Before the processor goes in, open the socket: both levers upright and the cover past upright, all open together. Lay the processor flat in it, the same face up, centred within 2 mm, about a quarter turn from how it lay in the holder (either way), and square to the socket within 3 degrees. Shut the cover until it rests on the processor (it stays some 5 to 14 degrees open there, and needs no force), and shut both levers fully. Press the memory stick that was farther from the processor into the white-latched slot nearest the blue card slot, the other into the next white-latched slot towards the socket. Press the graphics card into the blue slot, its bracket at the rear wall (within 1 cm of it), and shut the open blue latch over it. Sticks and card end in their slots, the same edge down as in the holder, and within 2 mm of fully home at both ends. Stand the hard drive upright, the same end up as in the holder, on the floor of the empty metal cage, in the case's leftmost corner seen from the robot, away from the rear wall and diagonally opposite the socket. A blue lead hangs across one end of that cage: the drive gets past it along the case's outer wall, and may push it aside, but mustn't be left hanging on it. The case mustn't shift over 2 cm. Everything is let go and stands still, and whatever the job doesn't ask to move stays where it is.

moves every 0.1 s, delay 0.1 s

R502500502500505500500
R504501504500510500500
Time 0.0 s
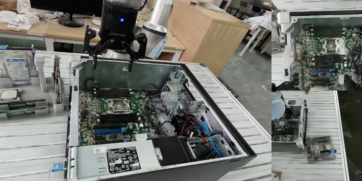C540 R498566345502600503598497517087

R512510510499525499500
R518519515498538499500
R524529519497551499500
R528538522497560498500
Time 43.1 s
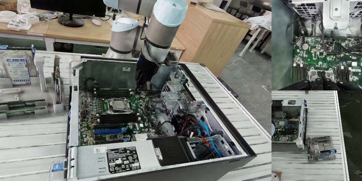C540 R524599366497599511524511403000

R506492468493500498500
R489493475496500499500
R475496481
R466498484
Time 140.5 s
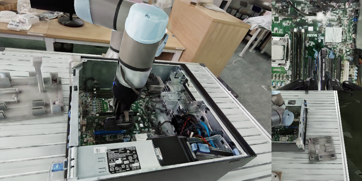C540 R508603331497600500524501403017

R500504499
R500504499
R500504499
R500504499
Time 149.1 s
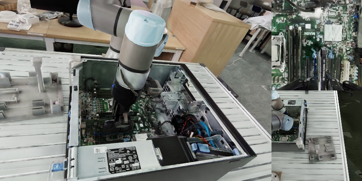C540 R508606331496600493523494403017

R499500502494500499490
R499499502496500499490
R499499501497500499490
hold
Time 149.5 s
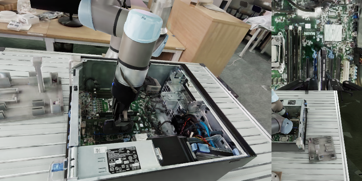C540 R508606331496599489523490403017

hold
hold
hold
hold
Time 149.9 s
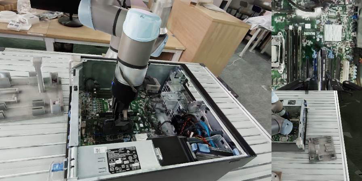C540 R507606331497599487522488403017

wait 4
R500500500500500500515
R500500500500500500515
R500500500500500500515
R500501500500500500515
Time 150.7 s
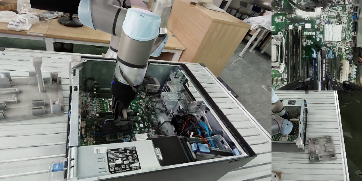C540 R507606331497599487522488403017

R500493500500500500515
R500485500
R500469500
R499454499
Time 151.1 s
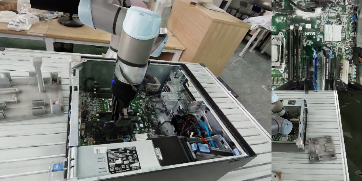C540 R507605331497599487522488403032

R490434497502500496500
R481419495503499492500
R461418491507499483467
R443421487510498476467
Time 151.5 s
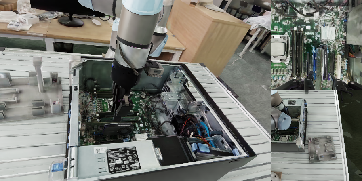C540 R505591331500599489522489403032

R424439482513498468467
R411454479515497462490
R409476478516497459476
R411492479516497458490
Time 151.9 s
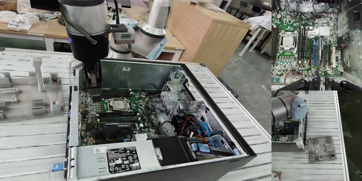C540 R489576327523597500523494403005

R432513484513498463500
R453530489511499469500
R477537494508499478500
R494539498505500486500
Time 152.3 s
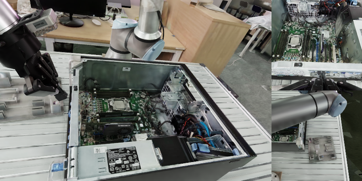C540 R472577323552585511524499403000

R501529500503500492500
R503520500501500496500
R503512500
R502507500
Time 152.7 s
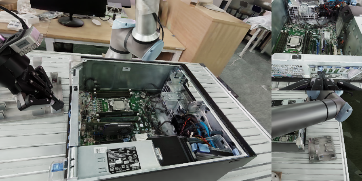C540 R471584322559580514524500403000

R501504500
R501503500
R500502500
hold
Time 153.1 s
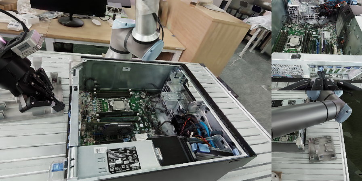C540 R471585322559579514524499403000

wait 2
R498493499
R497486499
R501474499500500502540
R507464500499500504540
R526465504497500514540
R546470507494500523540
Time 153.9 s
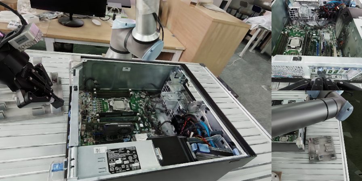C540 R471581322558580514524500403004

R566484510492500534533
R581497513489500542519
R584515513489501543505
R583528513488501542500
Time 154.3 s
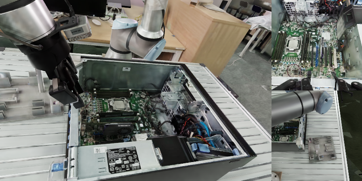C540 R485576324537592510524501403040

R568545511490501534500
R554558509491501527500
R535564506494500518500
R522567504496500511500
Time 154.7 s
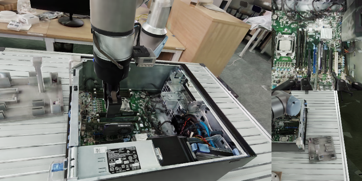C540 R501584327510599503524501403041

R512556502498500506500
R506545501499500503500
R503529501
R502517501
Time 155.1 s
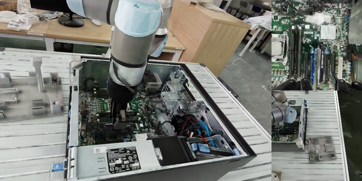C540 R506600327500600500524500403041

R501509500
R501504500
hold
hold
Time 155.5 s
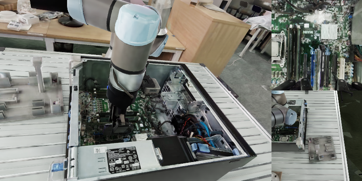C540 R506603327500600500524500403041

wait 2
R499503501502500501492
R498506501504500501492
R498508501506500501488
R497509501507500502488
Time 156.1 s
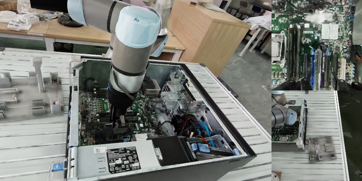C540 R506604328499600501524501403039

R498507501505500501492
R498505500504500501500
R499503500502500501468
R499501500501500500470
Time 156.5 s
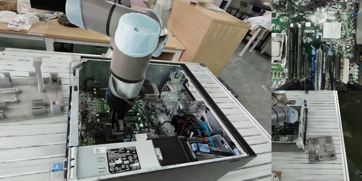C540 R506606328498600505524506403030

R499500500500500500470
R500500500500500500470
R500500499500500500479
R500500499500500500483
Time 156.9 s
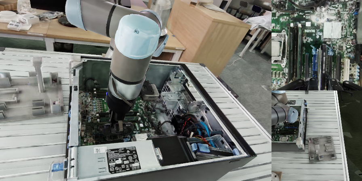C540 R506606328498600506524507403017

R500500499500500500483
R500499499500500500483
R500499500
R500500500
R499500500
R499500500
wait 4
R499499501497500499490
R499498503493500498490
R499496504491500497490
R499495505491500496490
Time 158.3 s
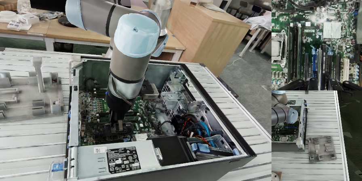C540 R506606328499600504524504403017

R499492504493500496490
R499490503495500497490
R500488502497500498490
R500487501
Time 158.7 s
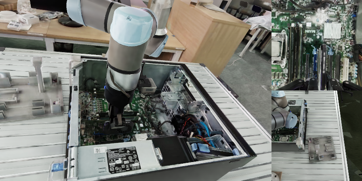C540 R505605329502600498524498403017

R500488502500500500490
R499489504502500500490
R499490504
R499492504503500501490
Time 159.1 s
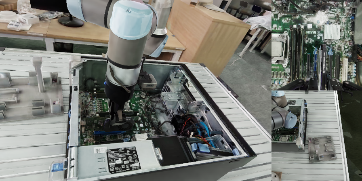C540 R505602330503600498524497403017

R499494503
R499496501
R500497500
R500498500
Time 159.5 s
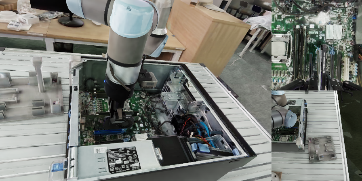C540 R505601331502600500524500403017

R501498500
hold
hold
hold
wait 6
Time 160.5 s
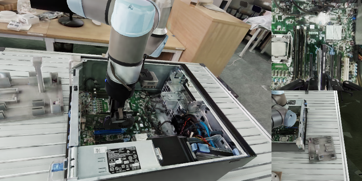C540 R505601331502600500524500403017

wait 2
R500502499
R501503499500499500490
R501504499
R501505499
R501505500
R500506500
R500506501
R500506501
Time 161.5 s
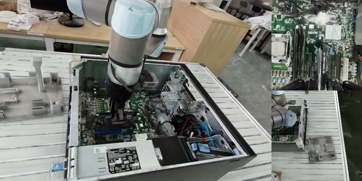C540 R505601330502600500524500403017

R500506501
R500506501
R500506501
R500506501
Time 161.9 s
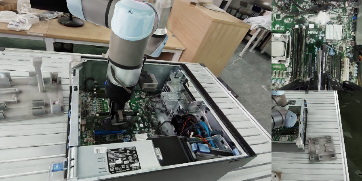C540 R505602331502600500525500403017

R500506501
R500506501
R500505501
R500504501
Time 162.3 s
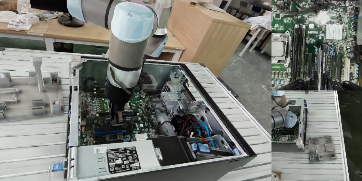C540 R505603331502600500525500403017

R500503501
R500503501
R500502501
hold
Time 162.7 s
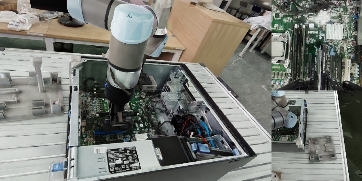C540 R505604331502600500525500403017

hold
hold
hold
hold
R500501500
hold
R500502500
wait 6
R500501500
hold
R500502501
R500502501
R499502501
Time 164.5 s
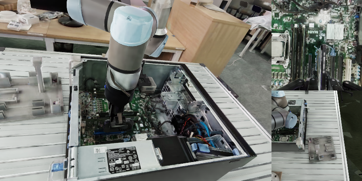C540 R505605331502600500525500403017

R499502501
R499501502
R499501502
R500501502
R500501502
R500501502
R500500502
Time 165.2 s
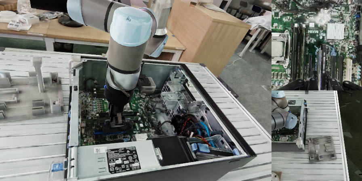C540 R505606331502600500525499403017

R500500502
R500500502
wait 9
R500500500
R501500499499500499490
hold
R501500498497500499490
R501501498497500499490
R501501498497500499490
hold
R501501499498500499490
